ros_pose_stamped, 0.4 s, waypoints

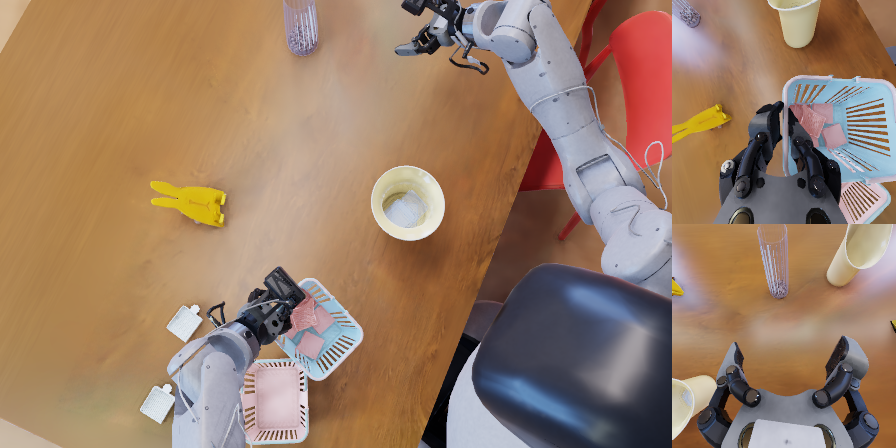R 539 -484 223, 78 13 -61, 17 -99 0, 121. L 417 71 202, -4 -74 -67, -98 17 -13, 2. Camera 288 103 1368, 11 -16 -98, -81 -59 0
right_pose: {position: {x: 0.5394, y: -0.4843, z: 0.2231}, orientation: {x: -0.895, y: -0.075, z: -0.438, w: 0.036}}
right_gripper: {position: 0.1206}
left_pose: {position: {x: 0.4166, y: 0.0708, z: 0.2019}, orientation: {x: 0.567, y: -0.718, z: 0.303, w: 0.266}}
left_gripper: {position: 0.0019}

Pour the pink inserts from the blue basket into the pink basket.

right_pose: {position: {x: 0.5394, y: -0.4842, z: 0.2230}, orientation: {x: -0.895, y: -0.075, z: -0.438, w: 0.035}}
left_pose: {position: {x: 0.4335, y: 0.1061, z: 0.2387}, orientation: {x: 0.489, y: -0.775, z: 0.359, w: 0.180}}
left_gripper: {position: 0.0000}
